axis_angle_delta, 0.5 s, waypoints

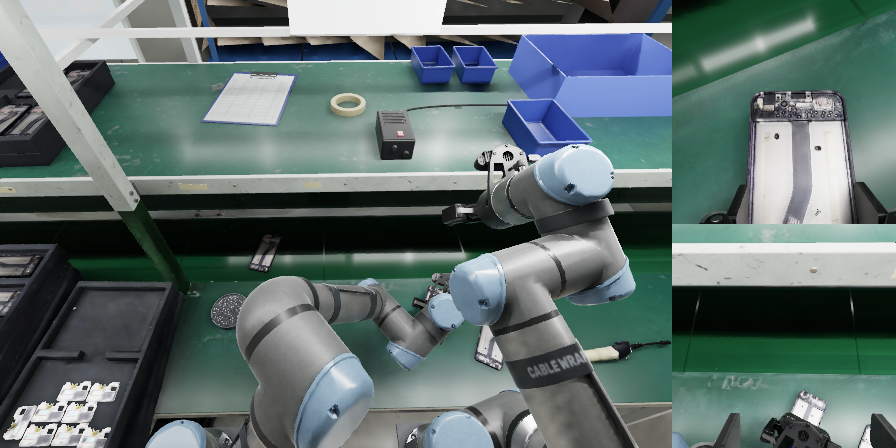R 371 -328 446, 52 3 -85, 1 -100 -2, 88. L 372 -344 41, 45 -20 -87, -42 -91 0, 74. Camera -99 -36 975, 66 -1 -75, -2 -100 0

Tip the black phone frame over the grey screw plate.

left position: 0.0 0.0 0.1; rotation: -0.44 -0.83 0.34 0.2; gripper: 6.2
